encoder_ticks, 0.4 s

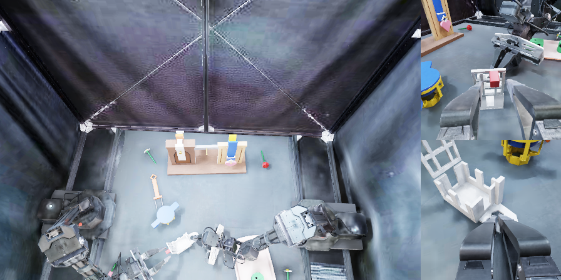R joints 22 30 35 49 -47 -20, -78 22 16, 23 87 -44, 97 -26 0, 0. L joints -59 29 38 83 86 -158, -145 127 92, 57 -82 -9, -82 -57 0, 28. Camera -240 -37 1267, 44 1 -90, 4 -100 1
2303,2392,2448,2611,1514,1819,0,1379,2384,2480,2998,3025,256,28

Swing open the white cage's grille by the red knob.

2311,2341,2476,2638,1551,1785,0,1348,2381,2477,2967,3041,258,30
